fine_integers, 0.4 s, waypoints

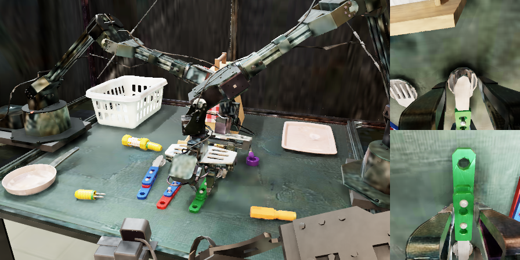R -137 -71 22, 5 -4 -100, 3 100 -3, 21. L -41 -74 14, -21 1 -98, -3 -100 0, 35. Camera -727 -251 432, 87 29 -40, 32 -95 0
-13670,-7060,2219,489,30883,-552,2084,-4111,-7399,1421,-31187,435,3303,3458

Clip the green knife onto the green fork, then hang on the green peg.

-13585,-7013,2118,540,30875,-557,0,-4236,-7360,1498,-31267,450,3235,5046
